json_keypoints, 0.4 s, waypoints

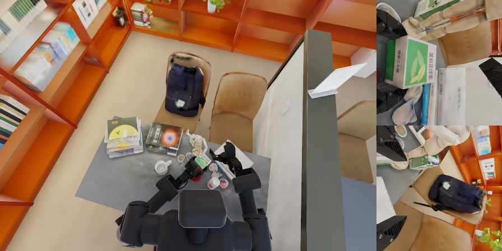R 467 -125 163, 71 39 -59, 50 -87 2, 108. L 376 -38 26, 66 -56 -50, -64 -77 0, 84. Camera 79 45 1292, 41 3 -91, 9 -100 1
{"right": {"points": [381.9, -172.0, 233.0, 435.1, -69.3, 161.5, 498.8, -180.2, 163.9]}, "left": {"points": [296.1, 29.0, 86.1, 342.1, -77.9, 26.4, 409.1, 1.8, 26.2]}}

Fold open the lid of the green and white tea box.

{"right": {"points": [356.0, -130.3, 209.5, 380.7, -22.0, 131.1, 469.5, -114.0, 136.3]}, "left": {"points": [296.2, 29.1, 86.3, 343.4, -76.3, 26.4, 407.9, 0.4, 26.1]}}
